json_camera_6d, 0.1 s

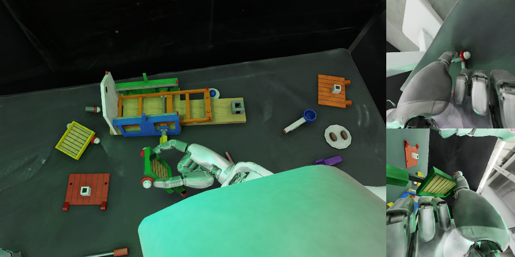R -74 96 650, -95 29 8, 14 65 -75, 69, tips -55 -57 201, -57 -145 201, -25 -78 97, -5 -81 92, 14 -86 82. L -436 352 701, -2 61 79, -13 -79 61, 22, tips -45 79 194, -45 110 195, -27 76 99, -5 78 94, 13 84 84. Camera 799, 0 -42 -91
{"right": {"position": [-0.074, 0.096, 0.650], "rotation": [0.266, 0.703, 0.659, 0.135, 0.650, -0.748], "gripper": 0.069, "thumb": [-0.055, -0.057, 0.201], "index": [-0.057, -0.145, 0.201], "middle": [-0.025, -0.078, 0.097], "ring": [-0.005, -0.081, 0.092], "little": [0.014, -0.086, 0.082]}, "left": {"position": [-0.436, 0.352, 0.701], "rotation": [-0.992, 0.085, -0.096, -0.126, -0.785, 0.606], "gripper": 0.022, "thumb": [-0.045, 0.079, 0.194], "index": [-0.045, 0.110, 0.195], "middle": [-0.027, 0.076, 0.099], "ring": [-0.005, 0.078, 0.094], "little": [0.013, 0.084, 0.084]}}

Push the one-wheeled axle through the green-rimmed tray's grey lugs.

{"right": {"position": [-0.075, 0.096, 0.650], "rotation": [0.266, 0.704, 0.659, 0.135, 0.650, -0.748], "gripper": 0.055, "thumb": [-0.056, -0.057, 0.201], "index": [-0.057, -0.145, 0.201], "middle": [-0.025, -0.078, 0.097], "ring": [-0.005, -0.081, 0.092], "little": [0.014, -0.086, 0.082]}, "left": {"position": [-0.434, 0.353, 0.704], "rotation": [-0.992, 0.085, -0.096, -0.126, -0.785, 0.607], "gripper": 0.014, "thumb": [-0.044, 0.082, 0.193], "index": [-0.044, 0.106, 0.193], "middle": [-0.027, 0.076, 0.099], "ring": [-0.005, 0.078, 0.094], "little": [0.013, 0.084, 0.084]}}
